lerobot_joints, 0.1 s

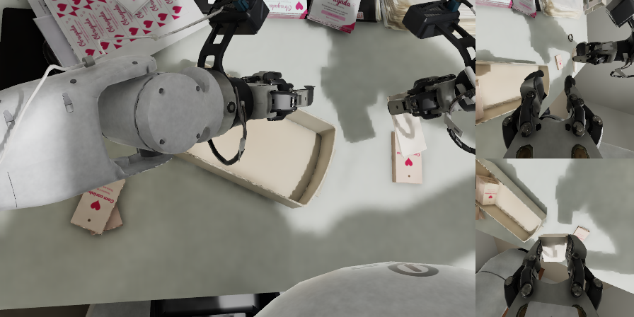R joints 3 -24 -11 -118 12 31 57, 354 -195 164, 12 27 -95, 30 -93 -23, 47. L joints 21 -39 0 -117 -33 15 -13, 353 -13 203, 25 -80 -55, -27 -60 75, 37. Camera 146 206 876, 18 -20 -96, -5 -98 20
{"right_j1.pos": 2.9, "right_j2.pos": -23.9, "right_j3.pos": -11.1, "right_j4.pos": -117.7, "right_j5.pos": 12.5, "right_j6.pos": 31.3, "right_j7.pos": 56.6, "right_grip.pos": 39, "left_j1.pos": 21.3, "left_j2.pos": -39.1, "left_j3.pos": 0.1, "left_j4.pos": -116.6, "left_j5.pos": -32.6, "left_j6.pos": 14.7, "left_j7.pos": -13.0, "left_grip.pos": 31}

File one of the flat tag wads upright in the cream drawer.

{"right_j1.pos": 2.1, "right_j2.pos": -20.2, "right_j3.pos": -4.8, "right_j4.pos": -119.8, "right_j5.pos": 22.0, "right_j6.pos": 28.1, "right_j7.pos": 50.3, "right_grip.pos": 26, "left_j1.pos": 21.3, "left_j2.pos": -39.1, "left_j3.pos": 0.1, "left_j4.pos": -116.6, "left_j5.pos": -32.6, "left_j6.pos": 14.7, "left_j7.pos": -13.0, "left_grip.pos": 30}
